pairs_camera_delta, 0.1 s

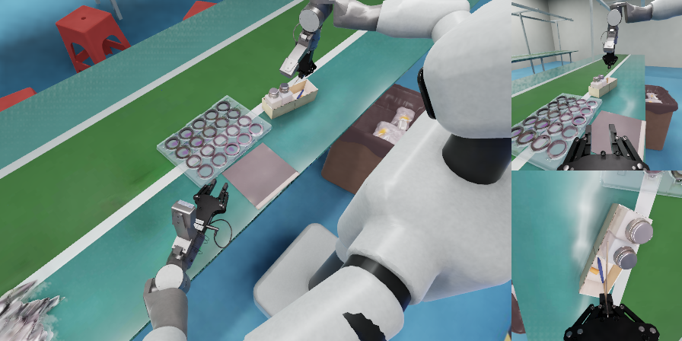R 170 -353 1012, 1 38 93, -80 -55 23, 1. L -99 42 740, 36 -79 50, 93 30 -20, 27. Camera 821, 0 -53 -85

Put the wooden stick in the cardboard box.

R: position x=+28 y=-32 z=+36 rotation rx=+7.3 ry=+6.7 rz=-6.3 grip=-1 | L: position x=+0 y=+0 z=+0 grip=+1
